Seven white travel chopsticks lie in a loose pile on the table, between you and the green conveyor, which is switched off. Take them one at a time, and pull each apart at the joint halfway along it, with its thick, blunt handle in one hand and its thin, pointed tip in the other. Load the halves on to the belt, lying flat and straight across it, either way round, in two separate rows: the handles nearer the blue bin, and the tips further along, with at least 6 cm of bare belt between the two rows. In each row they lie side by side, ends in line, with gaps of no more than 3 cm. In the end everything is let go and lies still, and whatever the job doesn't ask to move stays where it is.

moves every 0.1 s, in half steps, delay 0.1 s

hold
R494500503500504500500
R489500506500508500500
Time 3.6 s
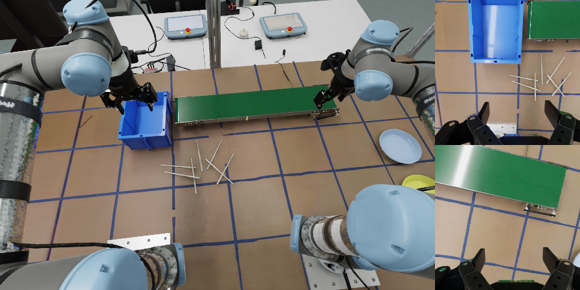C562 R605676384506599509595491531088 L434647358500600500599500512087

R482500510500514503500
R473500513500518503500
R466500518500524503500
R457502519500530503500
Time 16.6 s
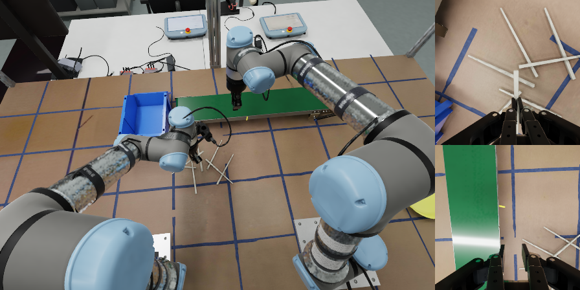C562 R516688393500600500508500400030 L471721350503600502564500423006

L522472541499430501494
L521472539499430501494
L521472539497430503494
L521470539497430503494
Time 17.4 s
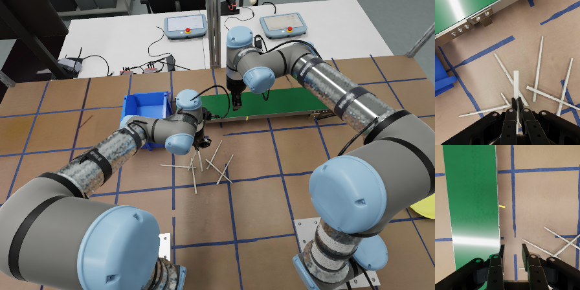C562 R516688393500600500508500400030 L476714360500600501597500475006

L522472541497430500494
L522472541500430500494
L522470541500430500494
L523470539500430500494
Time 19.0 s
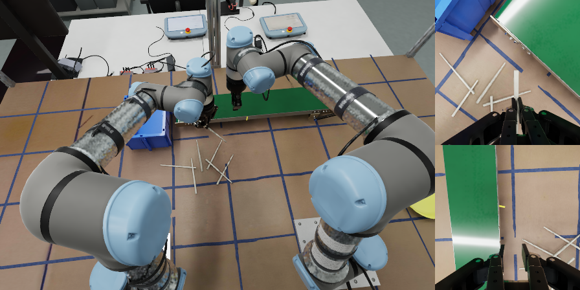C562 R516688393500600500508500400030 L486701378499600500564500577006

L522472541500432500494
L522470541500432500494
L523470539500430500494
L523470539500430500494
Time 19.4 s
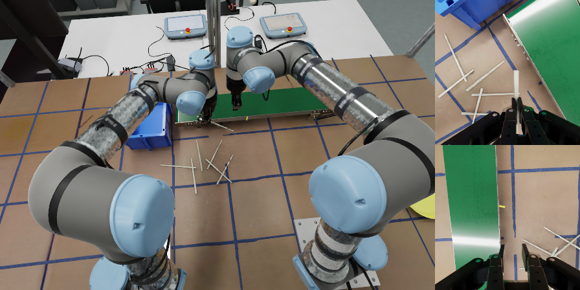C562 R516688393500600500508500400030 L488697383499600500539500592006

L523470539500430500494
L523470539501430499494
L519466535501438499494
L518462531501448499494
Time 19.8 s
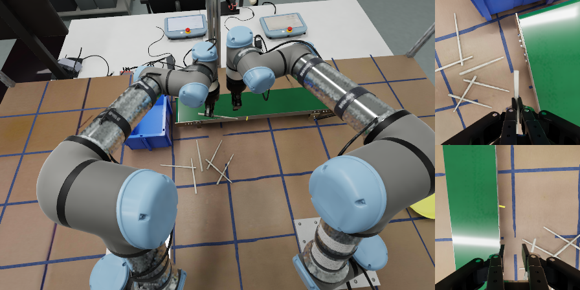C562 R516688393500600500508500400030 L491694387499600500511500599006

L513458521500464500494
L509454514500478500494
L504464507500488500494
L503474503500494500494
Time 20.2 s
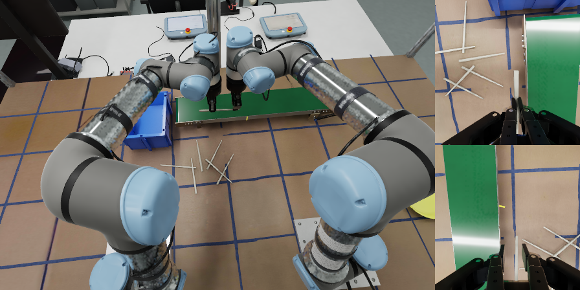C562 R516688393500600500508500400030 L493689390500600500493500600006

L501484501
L501490501
L501492501
L501494501
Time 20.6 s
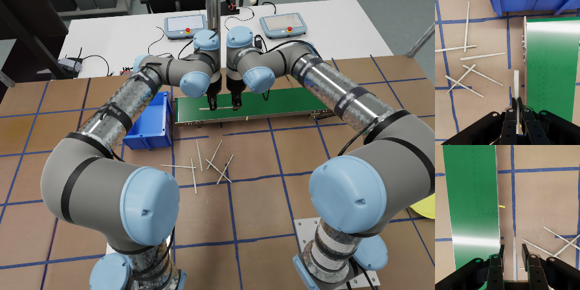C562 R516688393500600500508500400030 L493687391500600500492500600006

L500496500
hold
hold
hold
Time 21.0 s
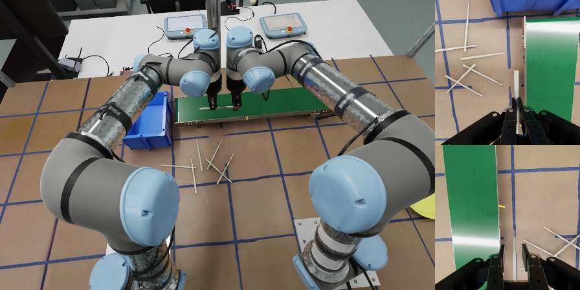C562 R516688393500600500508500400030 L493687391500600500492500600006

hold
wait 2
R500500500500500500470
R500500497500500500470
R500500497500500500470
